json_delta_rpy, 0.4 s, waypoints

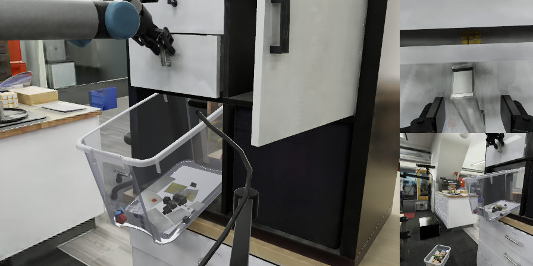R 748 24 476, 76 -1 -65, -1 -100 0, 46. Camera -113 -741 570, 77 57 -28, 59 -80 0

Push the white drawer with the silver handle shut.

{"arm": {"position": {"x": 14.4, "y": 0.7, "z": 0.0}, "rotation": {"roll": 0.0, "pitch": 0.4, "yaw": 0.0}, "grip": 0.55}}
